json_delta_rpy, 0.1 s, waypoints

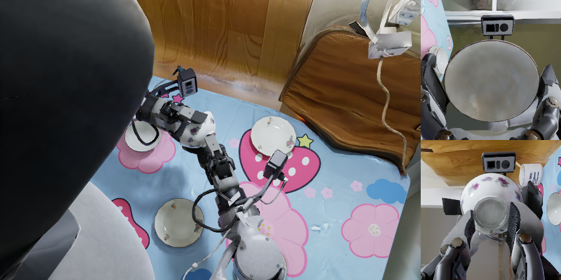R 362 77 208, 44 90 0, 0 0 -100, 37. L 373 100 208, 34 -94 0, 0 0 100, 102. Camera 116 -173 950, 30 31 -90, 71 -70 0

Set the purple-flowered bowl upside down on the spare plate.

{"right": {"position": {"x": -1.6, "y": 1.1, "z": -0.6}, "rotation": {"roll": 0.0, "pitch": 0.2, "yaw": 0.4}, "grip": 0.00}, "left": {"position": {"x": -0.5, "y": -0.9, "z": 0.9}, "rotation": {"roll": 0.1, "pitch": -0.1, "yaw": 0.1}, "grip": 1.00}}
